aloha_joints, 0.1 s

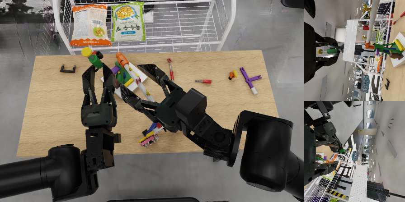R joints -20 -39 31 -149 -56 48 -25, 423 51 368, 71 69 -14, 70 -70 11, 54. L joints -46 54 -92 -126 -140 23 -82, 489 144 302, 99 5 12, -3 99 -13, 21. Camera 157 10 846, 38 -2 -92, -3 -100 0
[-0.803, 0.951, -1.609, -2.193, -2.452, 0.408, -1.432, 0.23, -0.340, -0.679, 0.549, -2.598, -0.981, 0.829, -0.432, 0.58]

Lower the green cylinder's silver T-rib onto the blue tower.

[-0.809, 0.932, -1.624, -2.203, -2.496, 0.357, -1.446, 0.00, -0.375, -0.653, 0.617, -2.566, -0.905, 0.833, -0.425, 0.58]
